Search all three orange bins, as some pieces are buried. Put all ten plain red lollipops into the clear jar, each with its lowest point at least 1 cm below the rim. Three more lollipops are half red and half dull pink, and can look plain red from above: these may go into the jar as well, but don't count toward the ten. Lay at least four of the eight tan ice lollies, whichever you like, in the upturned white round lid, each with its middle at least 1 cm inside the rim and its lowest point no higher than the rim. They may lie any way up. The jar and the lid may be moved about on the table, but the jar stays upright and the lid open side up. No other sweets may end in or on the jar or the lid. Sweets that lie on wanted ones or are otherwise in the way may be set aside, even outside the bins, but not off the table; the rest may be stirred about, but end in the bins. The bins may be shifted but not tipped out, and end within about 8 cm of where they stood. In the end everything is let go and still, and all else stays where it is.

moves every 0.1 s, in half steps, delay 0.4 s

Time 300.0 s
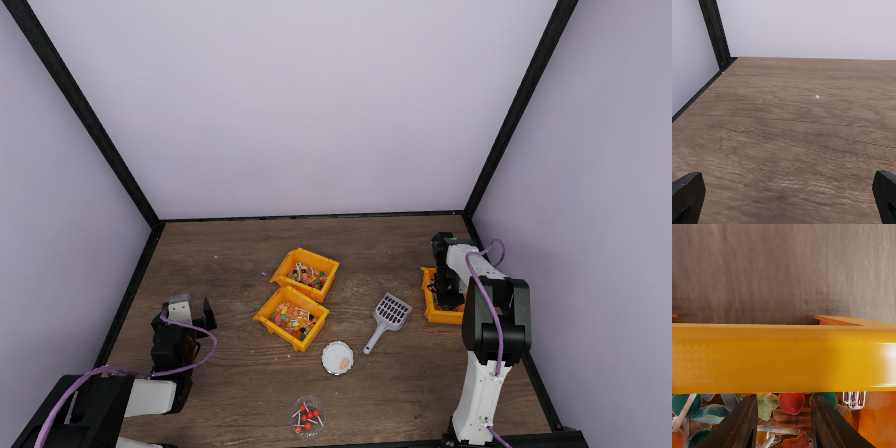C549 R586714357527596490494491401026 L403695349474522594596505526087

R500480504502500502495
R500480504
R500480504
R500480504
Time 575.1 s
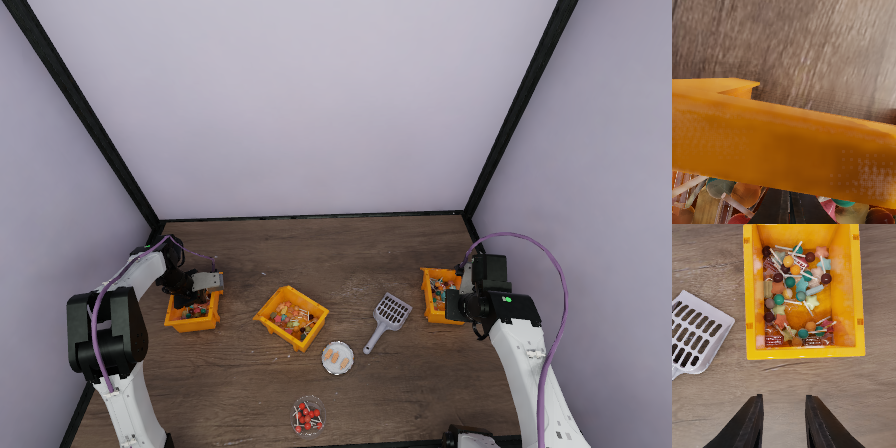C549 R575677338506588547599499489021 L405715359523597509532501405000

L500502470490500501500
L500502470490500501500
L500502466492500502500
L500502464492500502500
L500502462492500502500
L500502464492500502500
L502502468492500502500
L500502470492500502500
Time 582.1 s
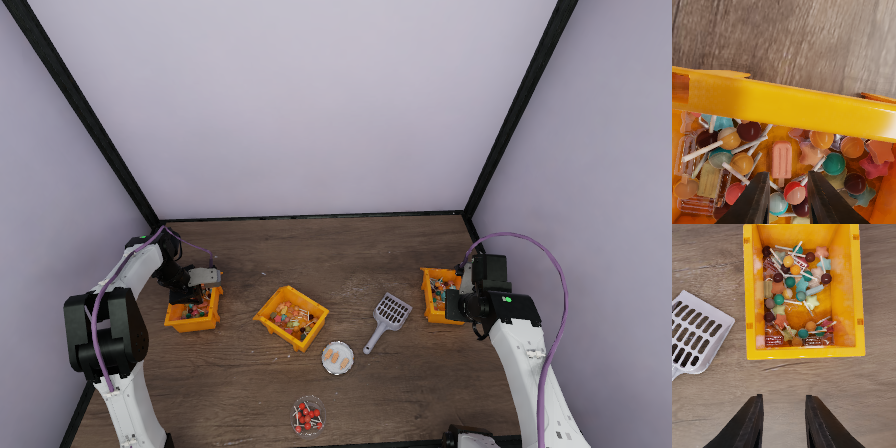C549 R575677338506588547599499490021 L405707358522598504531497405019

L498492504
L498492504
L498492504
L498492504
L498492504
L498494504
L498494504
L498494504
L498494504
L498494504
L492504502502502506500
L486514501499504510500
L482524499497506514500
L482528499497508516500
L486528499497508514500
L492532498497506510500
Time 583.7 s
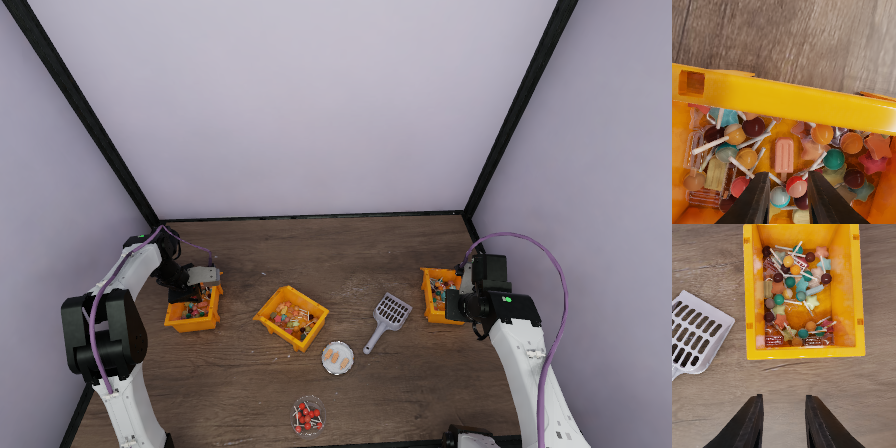C549 R575677338506588547599499490021 L405707358521598504531498405019

L496538496496506506500
L500544494496506504500
L502546492494506502500
L503546490494504502500
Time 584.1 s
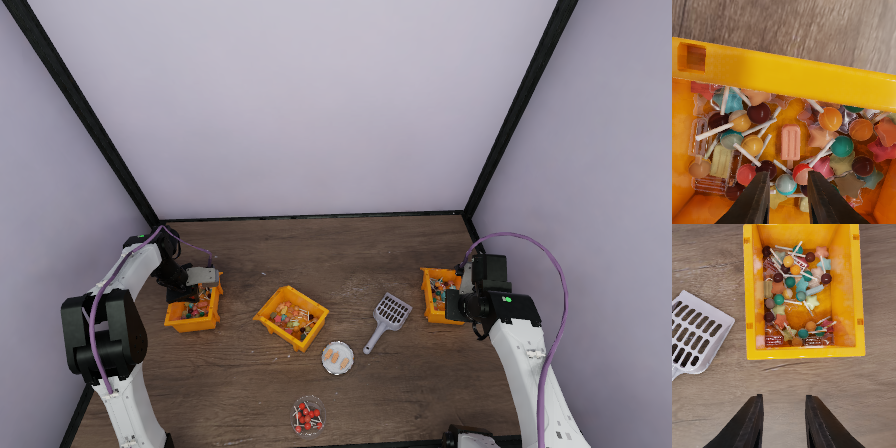C549 R575677338506588547599499490021 L402707359516599505530500405019

L502542492494504502500
L503540490492504502500
L503536490492504502500
L505536490492504502500
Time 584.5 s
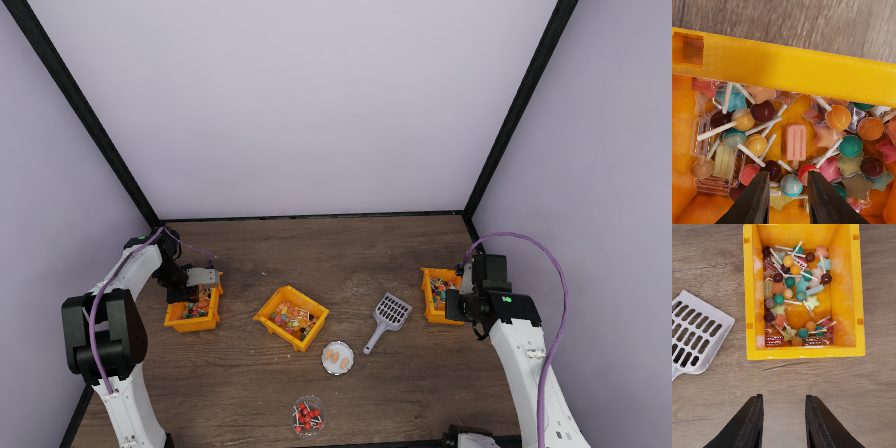C549 R575677338506588547599499490021 L402709359515599506529501404019

L503536490492504502500
L503536490492504502500
L503536490492504502500
L505536490492504502500
L503536490492504502500
L505534490492504502500
L505534490492504502500
L505534490492504502500
L505534488492504500500
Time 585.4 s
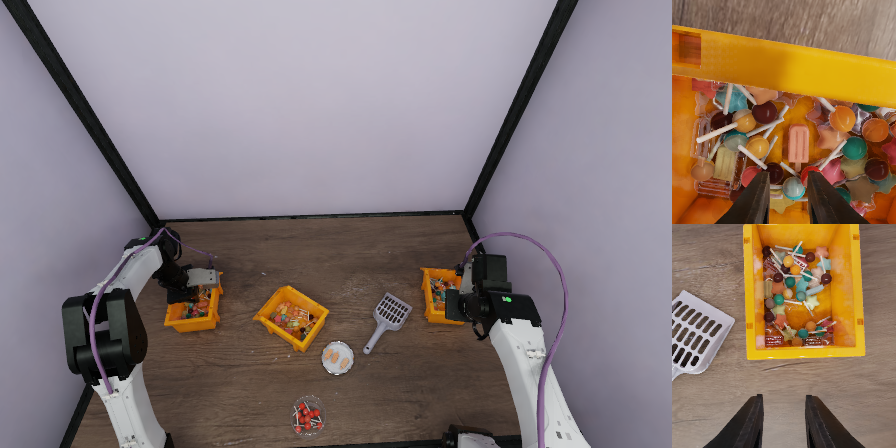C549 R575677338506588547599499490021 L402709359515599506529502404019

L507534488492504500500
L507532488492504500500
L507532490492502500500
L507530490492502500500
L507530490492502500500
L507530490492502500500
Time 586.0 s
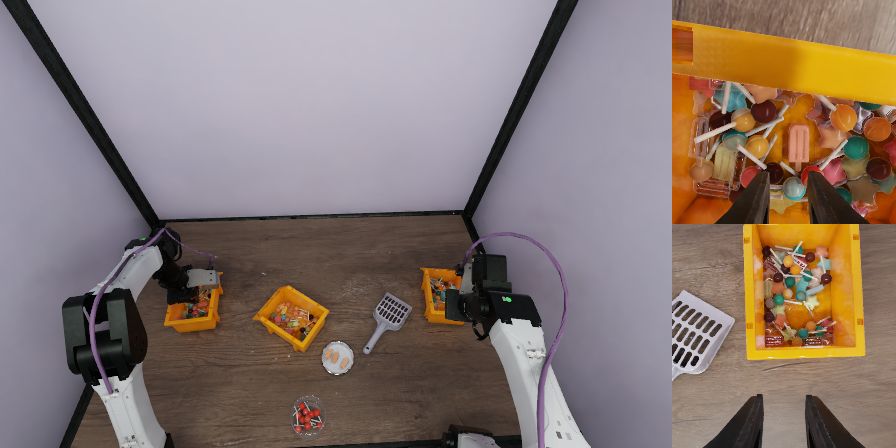C549 R575677338506588547599499490021 L401710359514599506529502404019

L507530490492502500500
L507530490492502500500
L504528492492502500500
L502524494494502500500
L500516496
L502506498
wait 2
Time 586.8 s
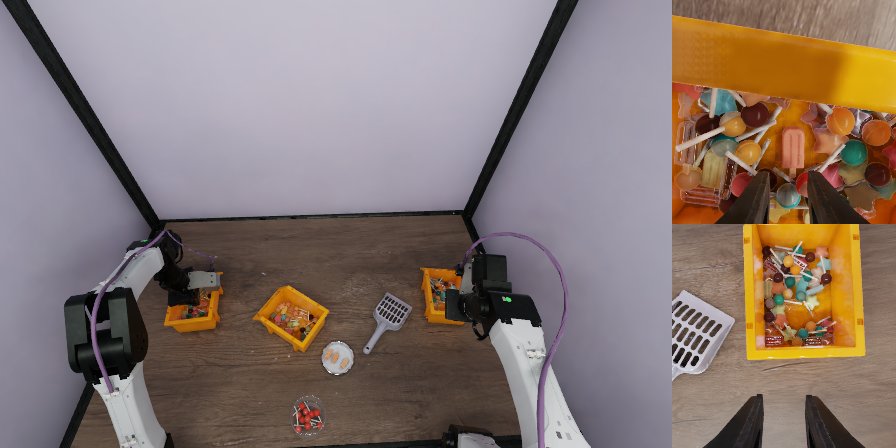C549 R575677338506588547599499490021 L402713358515599503529499404019

hold
L502502500498514502500
L504504500498528504500
L504506500498526504500
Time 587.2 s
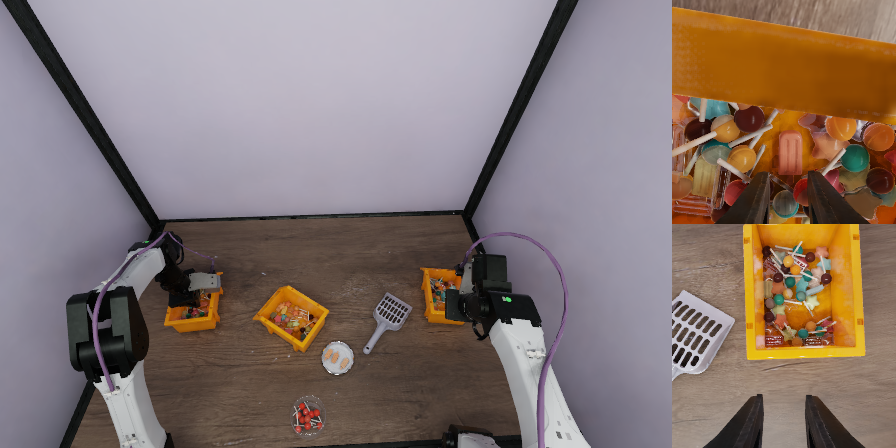C549 R575677338506588547599499490021 L402713358515599503529499404019

L504506500498518502500
L500504502500510502500
L498504502
L498508502
L498512502
